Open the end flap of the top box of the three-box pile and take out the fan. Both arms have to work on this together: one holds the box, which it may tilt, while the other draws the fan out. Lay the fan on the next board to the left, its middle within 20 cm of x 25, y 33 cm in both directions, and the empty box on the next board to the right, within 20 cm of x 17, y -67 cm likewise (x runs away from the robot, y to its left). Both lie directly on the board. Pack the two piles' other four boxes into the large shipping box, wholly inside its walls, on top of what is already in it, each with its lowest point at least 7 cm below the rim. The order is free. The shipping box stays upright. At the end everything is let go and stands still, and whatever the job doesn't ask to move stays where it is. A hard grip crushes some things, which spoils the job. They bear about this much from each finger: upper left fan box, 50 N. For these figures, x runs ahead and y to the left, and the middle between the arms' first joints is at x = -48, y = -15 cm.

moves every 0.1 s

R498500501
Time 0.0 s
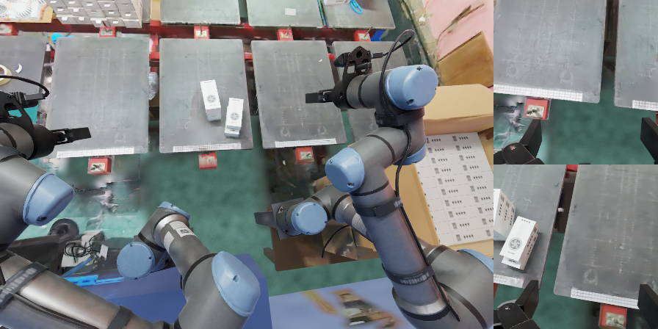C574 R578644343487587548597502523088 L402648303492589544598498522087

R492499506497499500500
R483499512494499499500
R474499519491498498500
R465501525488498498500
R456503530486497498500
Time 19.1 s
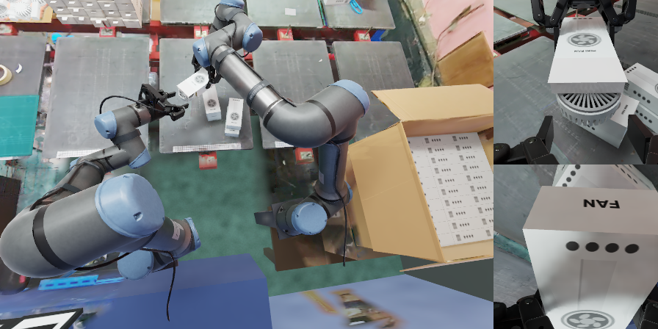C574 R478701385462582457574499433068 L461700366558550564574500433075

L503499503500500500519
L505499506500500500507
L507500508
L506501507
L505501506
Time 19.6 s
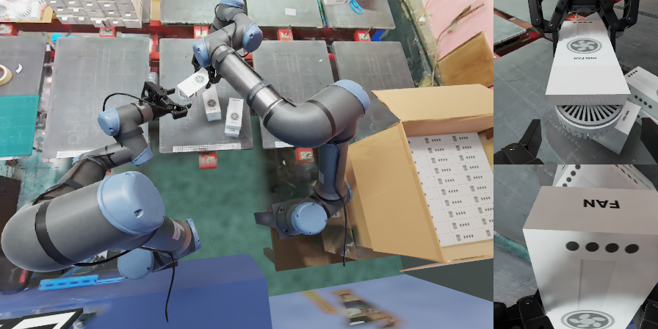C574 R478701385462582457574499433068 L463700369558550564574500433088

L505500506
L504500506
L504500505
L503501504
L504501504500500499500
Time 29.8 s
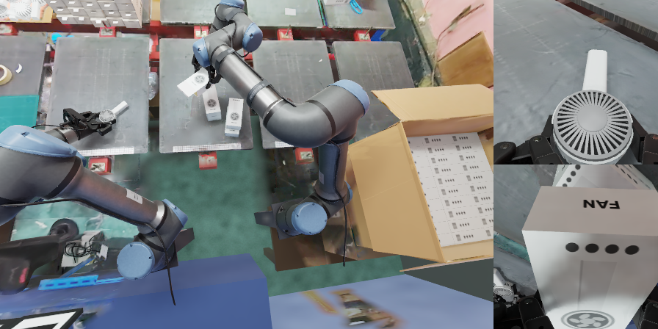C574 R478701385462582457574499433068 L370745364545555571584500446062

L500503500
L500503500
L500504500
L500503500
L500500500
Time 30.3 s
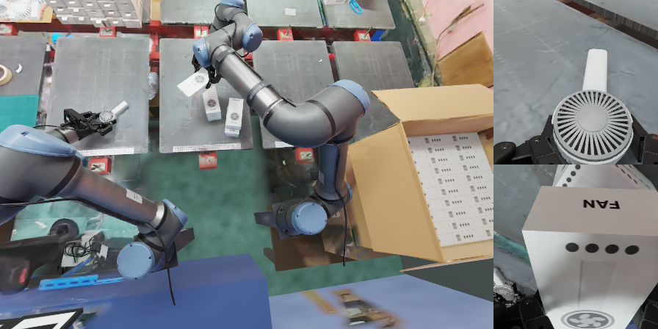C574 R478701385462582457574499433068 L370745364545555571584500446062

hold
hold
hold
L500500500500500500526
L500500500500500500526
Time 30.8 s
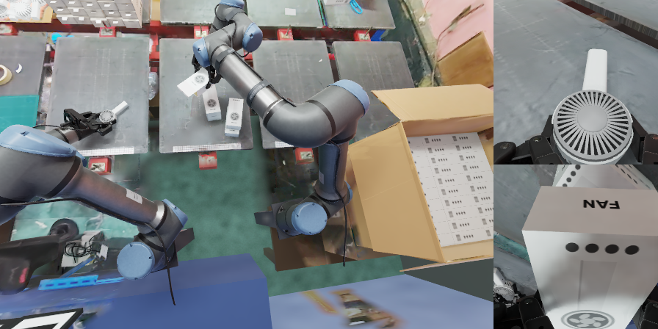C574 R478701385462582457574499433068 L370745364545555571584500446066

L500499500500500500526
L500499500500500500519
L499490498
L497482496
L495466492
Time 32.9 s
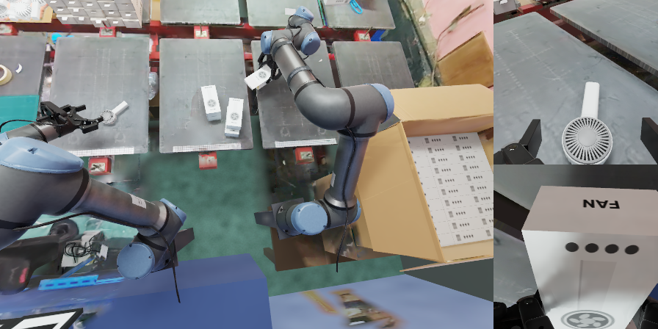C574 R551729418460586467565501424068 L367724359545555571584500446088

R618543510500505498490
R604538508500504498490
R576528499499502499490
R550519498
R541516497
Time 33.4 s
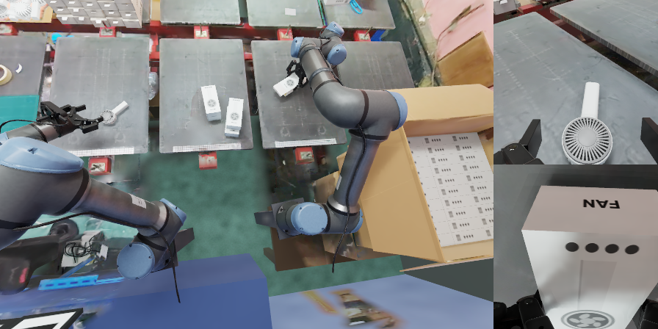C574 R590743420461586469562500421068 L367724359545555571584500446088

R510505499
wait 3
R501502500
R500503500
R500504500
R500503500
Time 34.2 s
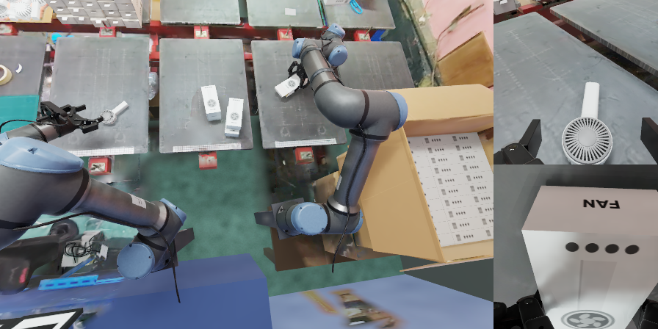C574 R591744420461586469562500421068 L367724359545555571584500446088

R500504500
R500504500
R500504500
R500503500
R500500500
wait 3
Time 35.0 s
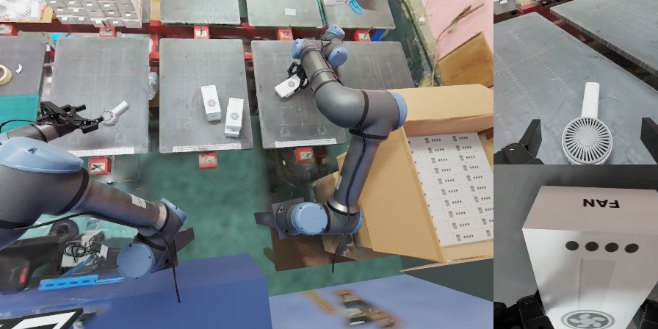C574 R591745420461586469562500421068 L367724359545555571584500446088

R500500500500500500520
R500500500500500500520
R500499500500500500520
R500499500500500500517
R500490500
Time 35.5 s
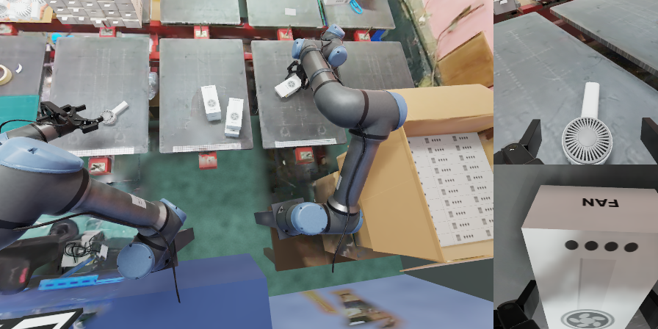C574 R591745419461586468562499421088 L367724359545555571584500446088

R500481501
R498463499
R495453497
R485446491
R476447486
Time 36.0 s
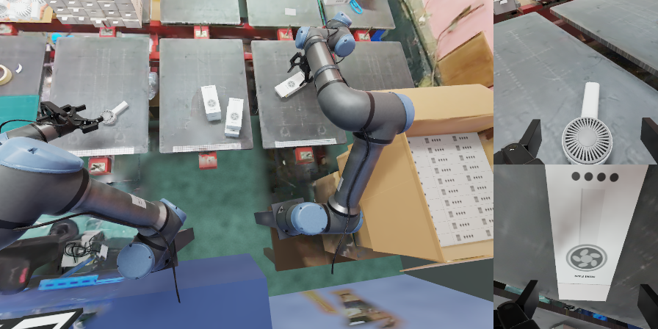C574 R588727418461586469562499421088 L367724359545555571584500446088

R469452480
R467457478
R472469482
R479477486
R489489493
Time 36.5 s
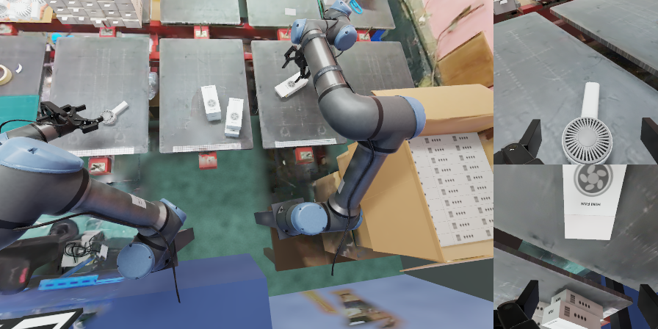C574 R577712410461586469562500421088 L367724359545555571584500446088

R495494497
R499499500
hold
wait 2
R490501497501497499500
R467506488505490496500
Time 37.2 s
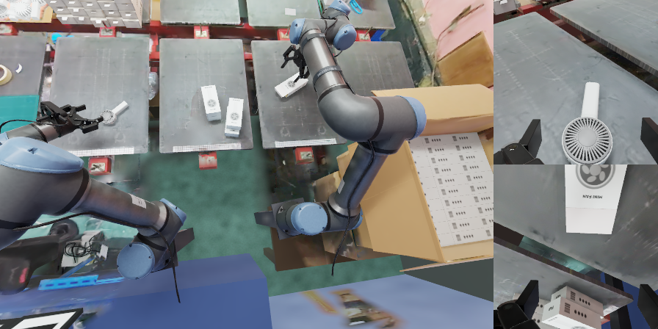C574 R574711409462587469563500423088 L367724359545555571584500446088

R437511474510479492500
R414514459515470489500
R403515447518464488500
R404515437521463488500
R414514433522464490500
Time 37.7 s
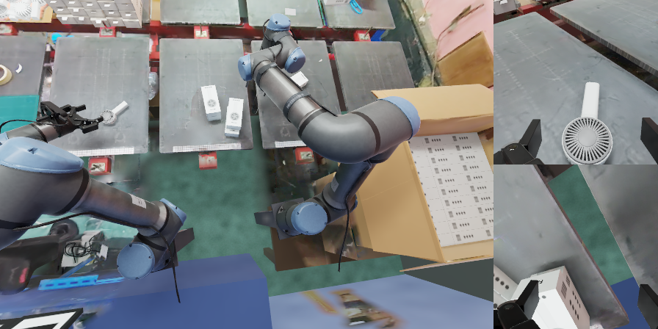C574 R539718391488597479590501457088 L367724359545555571584500446088

R430511437521468493500
R449507448517474495500
R469504466511484497500
R487501484505493499500
R497500496
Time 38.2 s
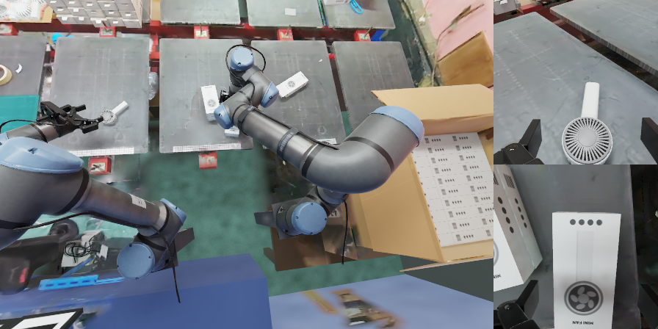C574 R517721370500600500600500492088 L367724359545555571584500446088

hold
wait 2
R500504500
R500508499
R499511499500499500500
R499512498
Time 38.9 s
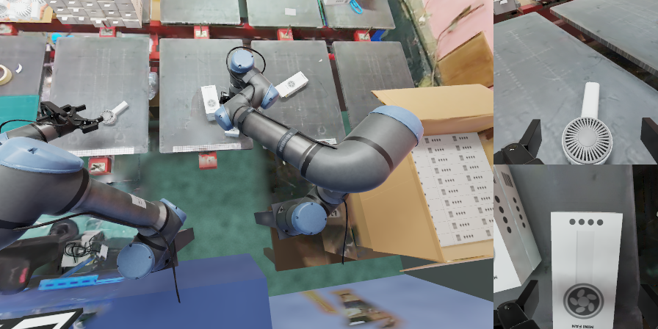C574 R517724370500600500600500492088 L367724359545555571584500446088

R499512498
R499512498499499499500
R499510499
R499509499
R499508500
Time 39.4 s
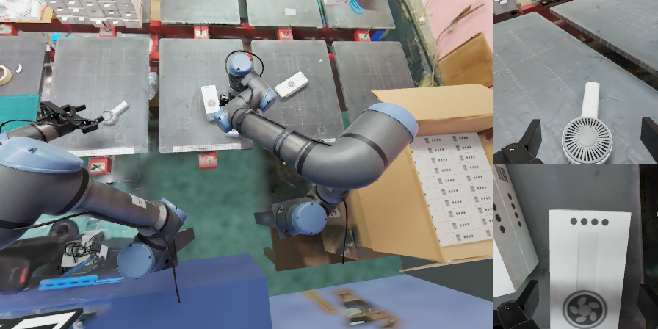C574 R517727369500600500600500493088 L367724359545555571584500446088

R499509499
R499509500
R500509499
R500510500
R500510500
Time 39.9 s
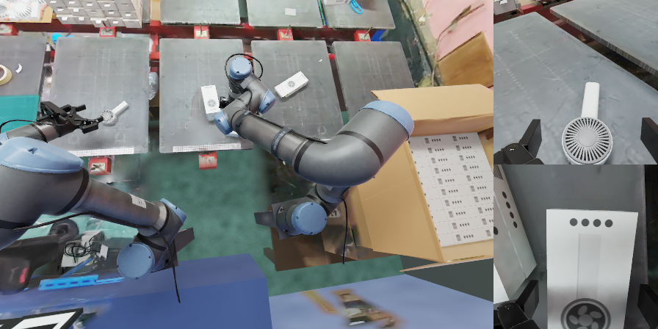C574 R517732369500600500600500493088 L367724359545555571584500446088

R500509500
R500509499
R500509499
R500507500500500500460
R500503500500500500460
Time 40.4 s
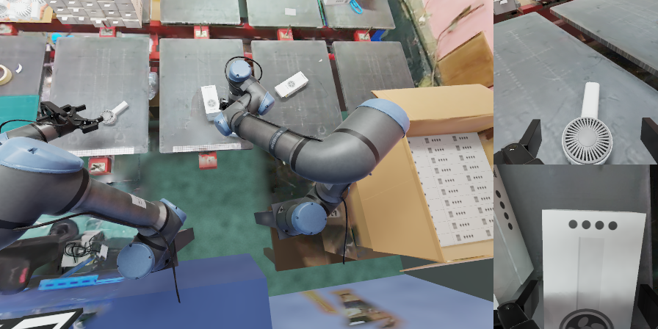C574 R517735369500600500600500493080 L367724359545555571584500446088

R500501500500500500460
R500501499500500500460
R500501499500500500460
R500500499500500500460
R500496499500500500460
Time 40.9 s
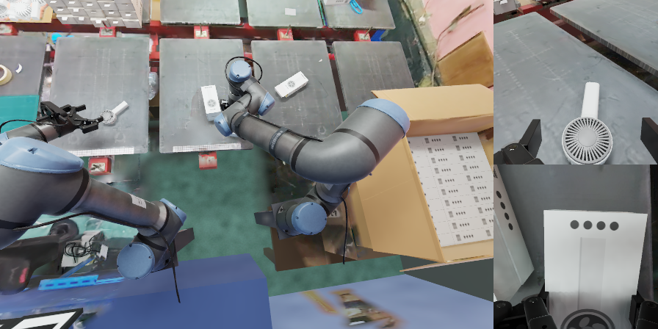C574 R517735369500600500600500493062 L367724359545555571584500446088

R500492499
R500489500
R499488501
R499488501
R499488500
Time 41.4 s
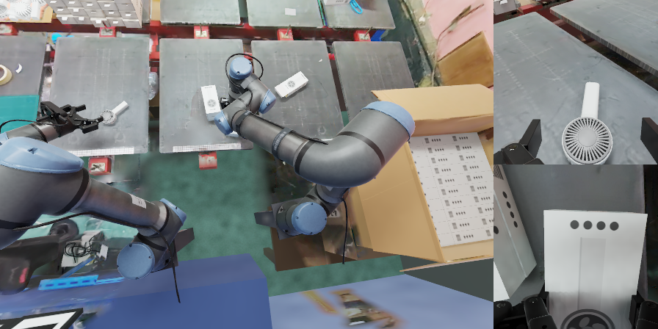C574 R517730369500600500600500493062 L367724359545555571584500446088

R499488500
R499491500
R499491501
R499490500
R499488501
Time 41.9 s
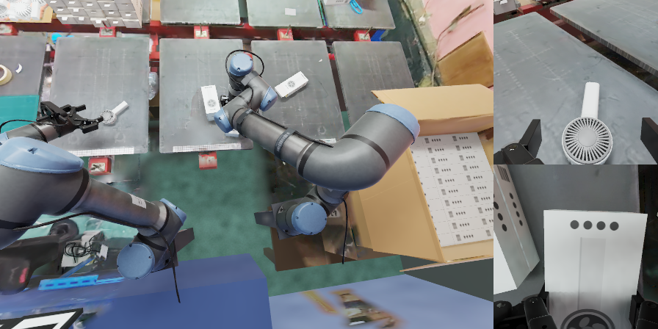C574 R517726369500600500600500493062 L367724359545555571584500446088

R499488500
R499488501
R499488500
R499488500
R499491500
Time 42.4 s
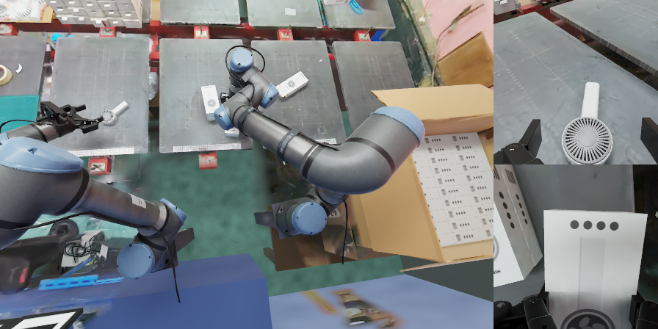C574 R517721369500600500600500493062 L367724359545555571584500446088

R499495500
R499498501
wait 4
R504496503
R517486513500503500490
R538470526500507500490
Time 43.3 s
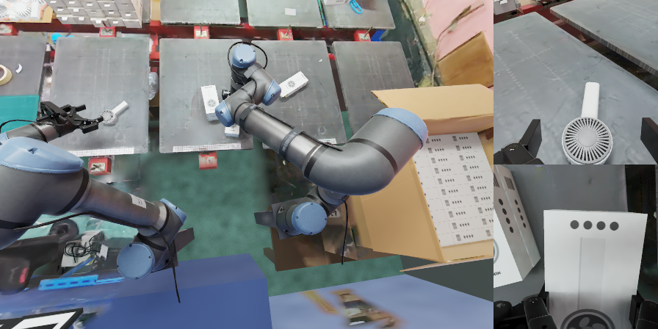C574 R521717372500600500600500491062 L367724359545555571584500446088

R561453537500512500490
R584439541500515500490
R605426539500517500490
R625414530500519500490
R585442515500513500490
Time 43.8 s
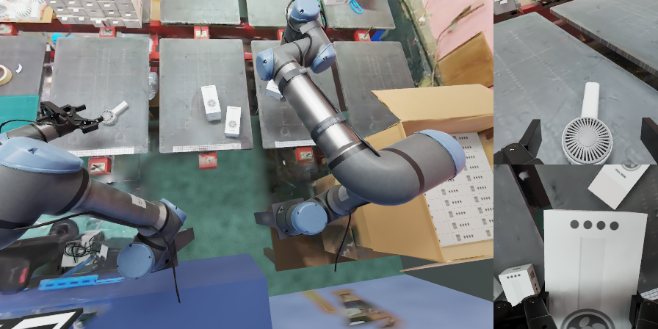C574 R558690387500600499595500470062 L367724359545555571584500446088

R593438503500514500490
R613426487500517500490
R600433488501515500490
R598434471500515500490
R606426451500517500490
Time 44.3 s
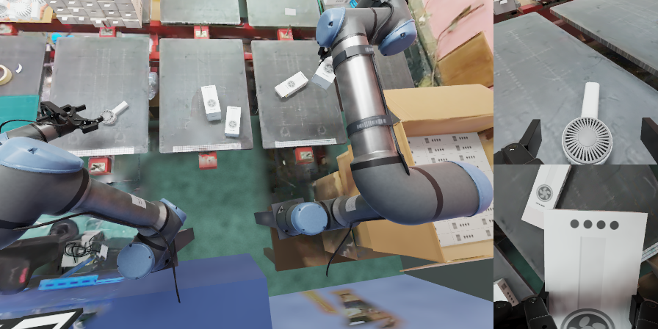C574 R607658381500600499584500446062 L367724359545555571584500446088

R594434456500515500490
R581438442501514500490
R580435424500515500490
R570442432501514500490
R553450430500513500490
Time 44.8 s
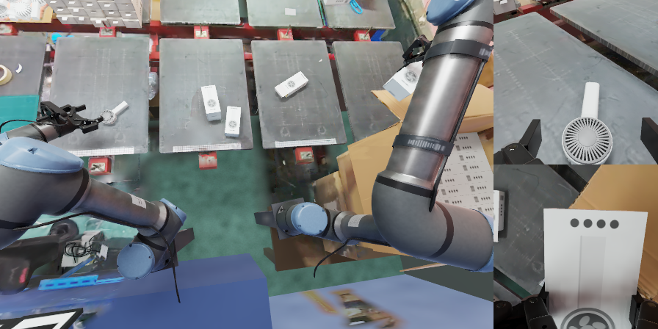C574 R644628352500600500569500428062 L367724359545555571584500446088

R547450420500513500490
R553437395500517500490
R533451410500514500490
R519465432500510500490
R509479458500506500490
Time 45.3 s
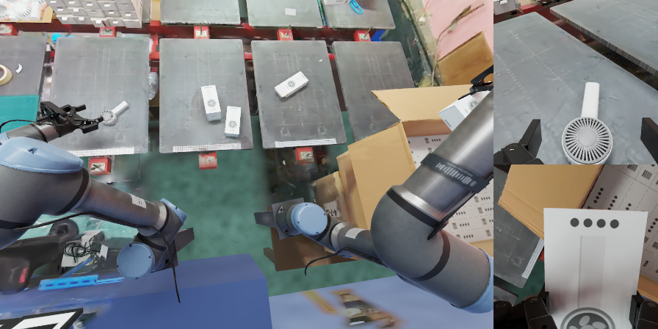C574 R661607315500600500553500415062 L367724359545555571584500446088

R503491482
R501498495
R500500500
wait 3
R507504502
R528516505500504500490
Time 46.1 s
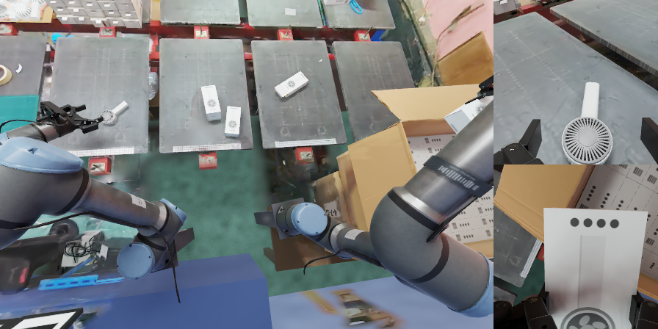C574 R663606313500600500552500414062 L367724359545555571584500446088

R559535505500508500490
R590555499500512500490
R613573484500513500490
R625588463500515500490
R582560469500510500490
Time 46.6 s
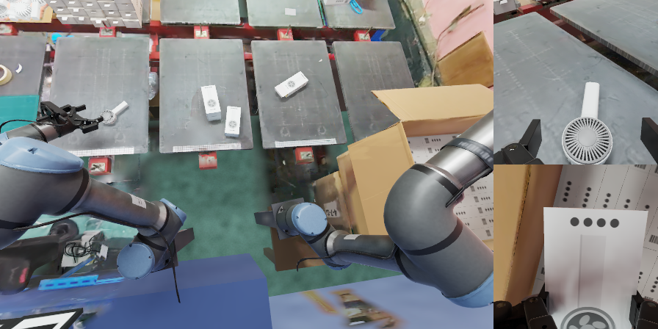C574 R706634306500600500534500406062 L367724359545555571584500446088

R579565453499511501490
R583576434500512500490
R572568439500510501490
R556563435500509500490
R549563430500509500490
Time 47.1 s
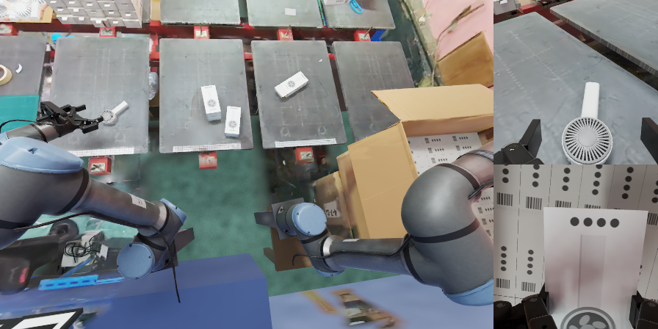C574 R737663281500600500520500402062 L367724359545555571584500446088

R553573414499511500490
R530547444500506500490
R512521475
R502506493
hold
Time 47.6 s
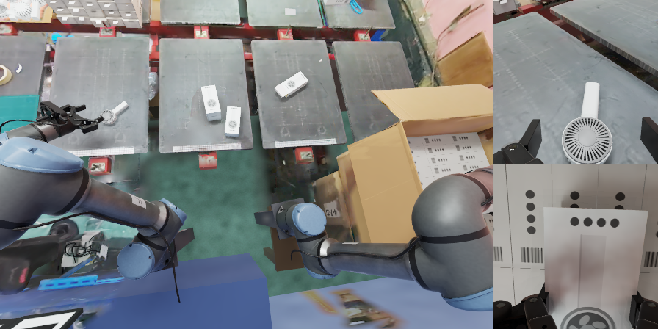C574 R748679262501600500512500401062 L367724359545555571584500446088

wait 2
R500502499
R500503499
R500504500
R500504500
R500504500
R500503500
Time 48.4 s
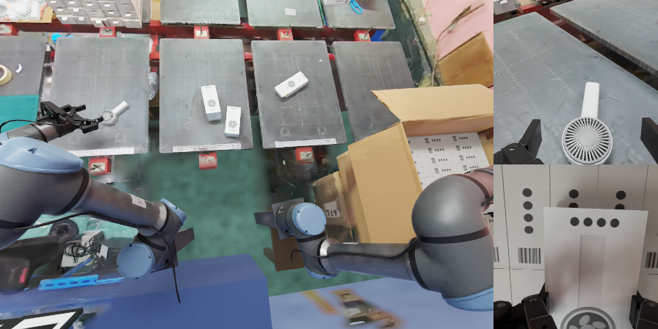C574 R747680262500600500512500401062 L367724359545555571584500446088

R501503500
R501503500
R501503500
R500500500
hold
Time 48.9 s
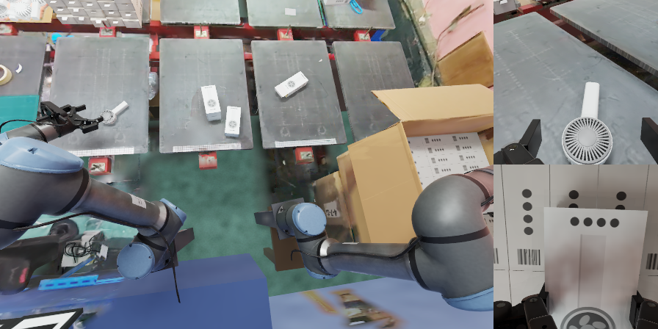C574 R748680262501600500512500401062 L367724359545555571584500446088

R500499500
hold
hold
hold
hold
R500500500500500500526
